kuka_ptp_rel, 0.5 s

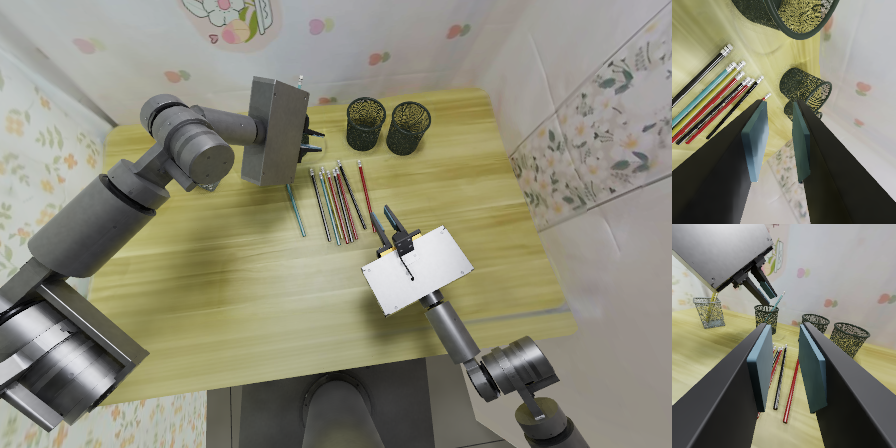R joints 98 -89 -119 -85 -19 10 16, 415 -73 151, 90 41 -13, 42 -89 14, 19. L joints -126 -104 134 -64 -23 58 -111, 573 48 149, 39 -54 -75, 79 -22 57, 19. Camera 251 28 640, 30 -4 -95, -2 -100 3

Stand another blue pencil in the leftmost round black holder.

R: GRIP(19.1)
L: PTP_REL {A1 0.36, A2 -4.22, A3 4.67, A4 -0.46, A5 12.08, A6 8.34, A7 11.96}
L: GRIP(18.9)
